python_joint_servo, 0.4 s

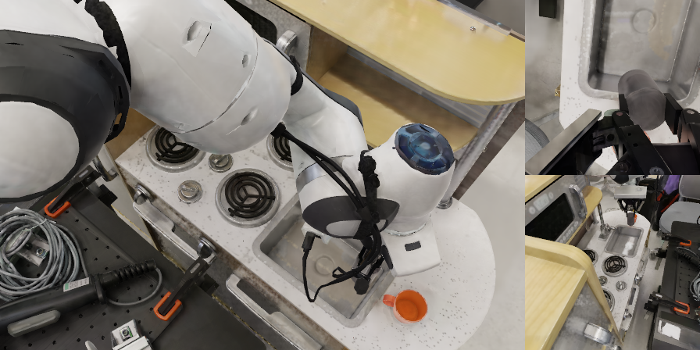R joints -10 52 -19 -100 23 147 37, 570 -299 116, -2 0 -100, 98 22 -2, 37. Camera 239 -364 913, 37 34 -87, 68 -74 0
arm.servo_j([-0.169, 0.904, -0.324, -1.737, 0.401, 2.562, 0.637])
arm.gripper.move(0.037)

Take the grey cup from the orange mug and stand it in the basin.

arm.servo_j([-0.177, 1.006, -0.274, -1.721, 0.445, 2.682, 0.670])
arm.gripper.move(0.000)
